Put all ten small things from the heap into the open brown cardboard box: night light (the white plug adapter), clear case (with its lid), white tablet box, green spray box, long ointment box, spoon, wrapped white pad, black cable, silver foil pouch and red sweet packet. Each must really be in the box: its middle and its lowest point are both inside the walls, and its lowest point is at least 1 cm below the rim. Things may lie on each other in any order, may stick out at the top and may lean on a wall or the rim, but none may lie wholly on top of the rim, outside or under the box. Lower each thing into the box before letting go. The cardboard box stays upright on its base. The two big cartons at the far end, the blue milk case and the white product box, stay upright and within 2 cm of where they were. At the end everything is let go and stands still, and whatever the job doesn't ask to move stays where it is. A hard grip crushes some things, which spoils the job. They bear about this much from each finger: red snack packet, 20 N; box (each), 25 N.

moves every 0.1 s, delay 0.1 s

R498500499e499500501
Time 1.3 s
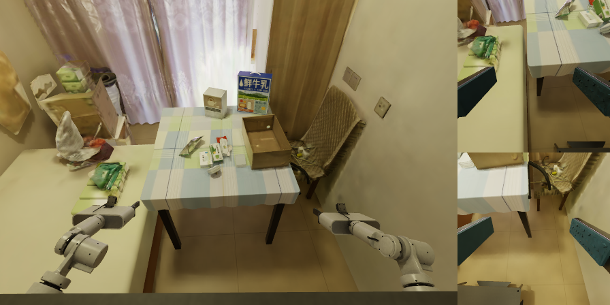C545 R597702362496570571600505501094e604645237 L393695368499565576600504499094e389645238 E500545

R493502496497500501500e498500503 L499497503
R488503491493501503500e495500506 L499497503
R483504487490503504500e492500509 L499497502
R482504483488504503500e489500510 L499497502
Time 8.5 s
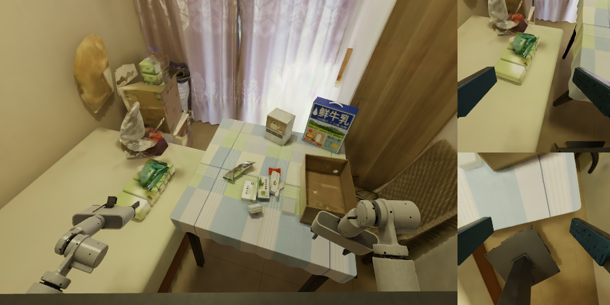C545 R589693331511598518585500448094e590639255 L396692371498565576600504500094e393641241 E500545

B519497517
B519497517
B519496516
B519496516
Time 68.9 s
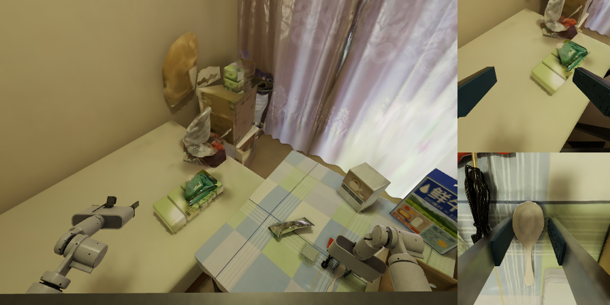C544 R609728324500600500576500435037e603632258 L394684373497565576600504500094e392633243 E500545

R500500500500500500493
R500499500500500500493
R499499500500500500493
R500500500500500500495
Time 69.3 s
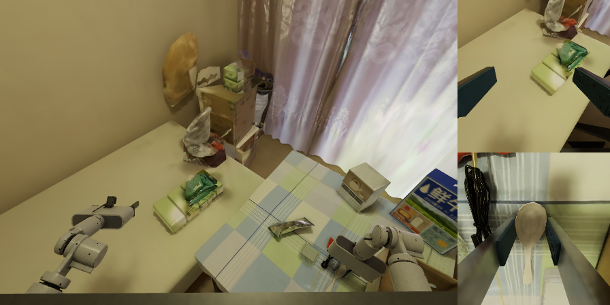C544 R609728324500600500576500435032e603632258 L394684373497565576600504500094e392633243 E500545

R500500500500500500495
R500493500500500500507
R500487500
R500486500
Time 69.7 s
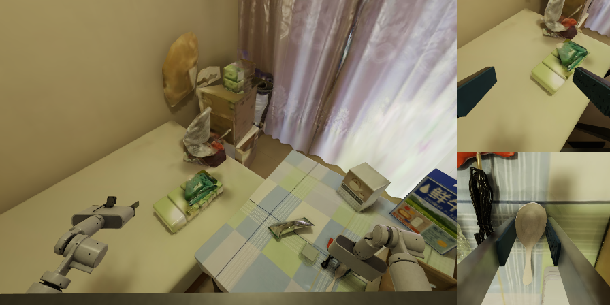C544 R609726325500600500576500435032e603632258 L394684373497565576600504500094e392633243 E500545

R500486500
R500486500
R500492499
R500498499
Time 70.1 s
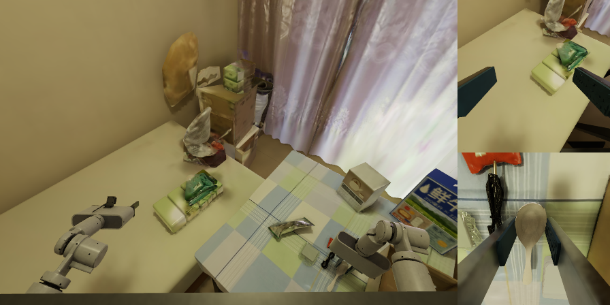C544 R609721325500600500576500435032e603632258 L394684373497565576600504500094e392633243 E500545

hold
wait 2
R510490506e506499503
R534466519503499500500e521496510
R557438532507496500500e537492516
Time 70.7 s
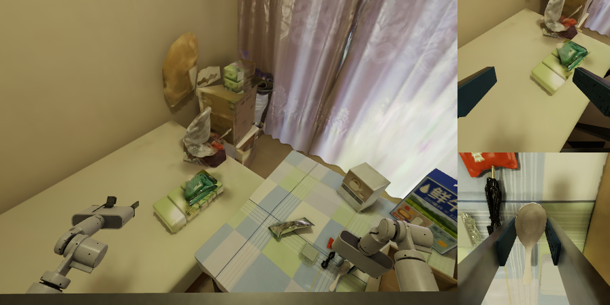C544 R613717326500600500576501435032e606632259 L394684373497565576600504500094e392633243 E500545

R565421534509494500500e546488519
R557422528509493499500e543486518
R536445517507494498500e529489511
R515477507503498499500e512495504
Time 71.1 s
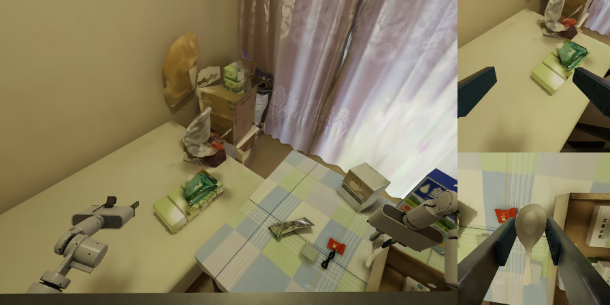C544 R636687339500599513581507442032e621628266 L394684373497565576600504500094e392633243 E500545

R502496501
hold
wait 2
R514508470493503500500e507501490
R536518415480510501500e519501472
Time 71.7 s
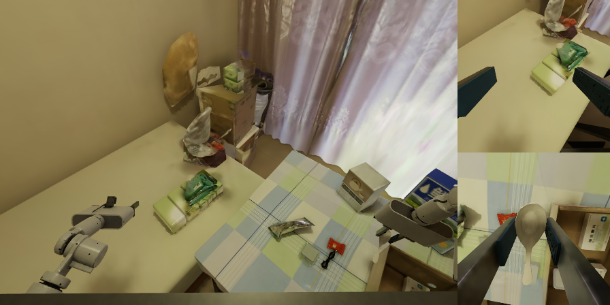C544 R639685338500599512582507443032e625627266 L394684373497565576600504501094e392633243 E500545

R539515404478512501500e522500469
R520505450488506500500e512499483
R504500490
hold
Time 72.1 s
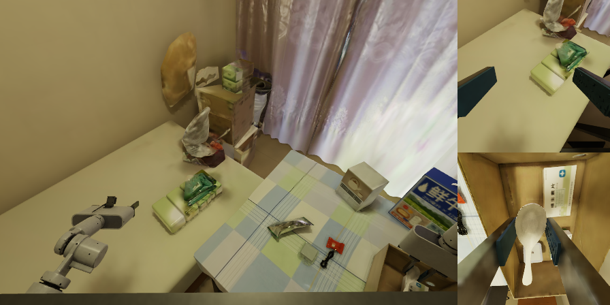C544 R650690311499600490575494434032e630627258 L394684373497565576600504500094e392633243 E500545

hold
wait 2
R500504501501499501500e499500498
R499517504504497506500e497502496
R497532507507495510500e495503493
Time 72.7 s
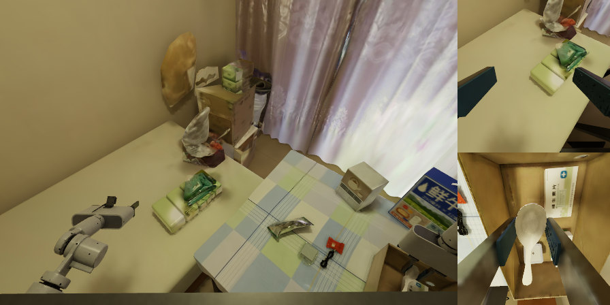C544 R650691312498600491576496435032e630627257 L394684373497565576600504500094e392633243 E500545

R497543509510495512500e494504492
R499548508513496512500e494504491
R501548504513499510500e493504490
R503544500512502508500e494503491
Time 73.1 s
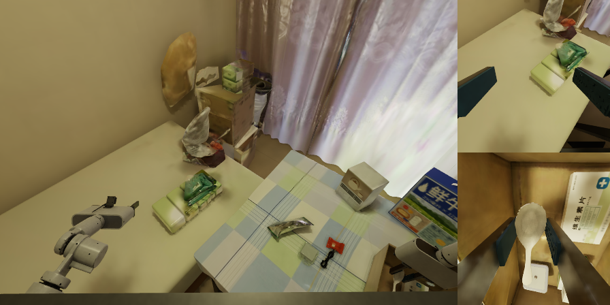C544 R650710316482598506579519442032e628629254 L394684373497565576600504500094e392633243 E500545

R505535498510503505500e495502493
R504521497506502502500e496501495
R502507499e498500498
hold
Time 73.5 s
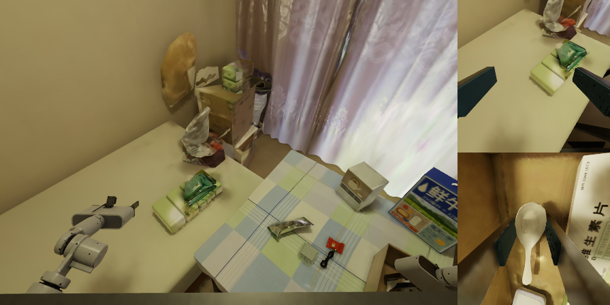C544 R651722314475595518576530443032e626630251 L394684373497565576600504500094e392633243 E500545

hold
hold
hold
R500500500500500500525
R499502500500500500525
